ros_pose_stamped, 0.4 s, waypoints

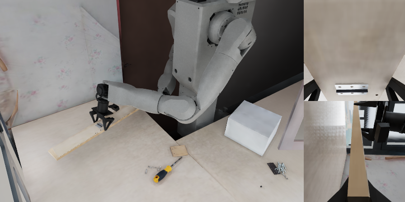R 356 -173 86, 100 -3 -1, 1 0 100, 14. L 597 -113 90, 26 8 -96, -24 97 1, 84. Camera 953 914 969, -46 -68 -56, -83 56 0
right_pose: {position: {x: 0.3559, y: -0.1730, z: 0.0863}, orientation: {x: 0.508, y: 0.496, z: 0.492, w: 0.505}}
right_gripper: {position: 0.0143}
left_pose: {position: {x: 0.5973, y: -0.1130, z: 0.0901}, orientation: {x: -0.119, y: 0.983, z: 0.022, w: 0.137}}
left_gripper: {position: 0.0840}

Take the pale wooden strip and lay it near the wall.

right_pose: {position: {x: 0.3477, y: -0.1819, z: 0.0823}, orientation: {x: 0.526, y: 0.476, z: 0.472, w: 0.524}}
right_gripper: {position: 0.0000}
left_pose: {position: {x: 0.5936, y: -0.1412, z: 0.0886}, orientation: {x: -0.086, y: 0.987, z: 0.016, w: 0.138}}
left_gripper: {position: 0.0673}
